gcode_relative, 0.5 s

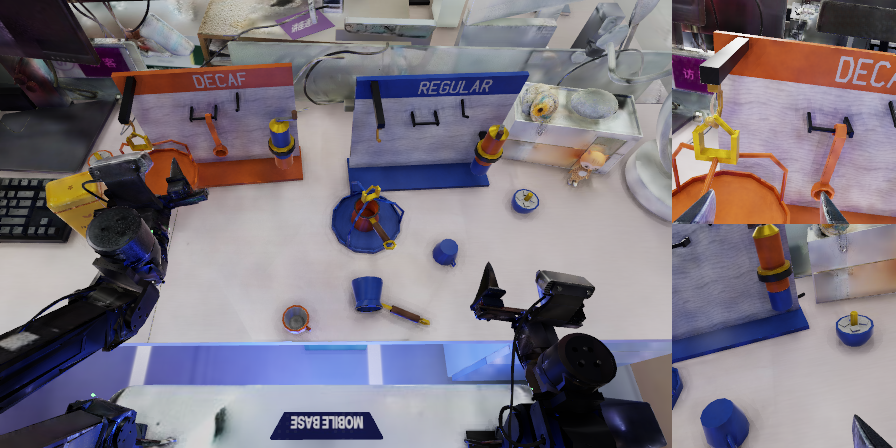R 240 -305 125, 98 -1 -20, -5 -98 -20, 87. L 380 269 203, 99 15 -8, 16 -98 13, 51. Camera 0 -5 716, 48 -2 -88, 1 -100 2

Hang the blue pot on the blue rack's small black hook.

T2 G91 G1 X-36.7 Y-79.0 Z-11.3 A-14.1 B16.2 C2.3 S52.3
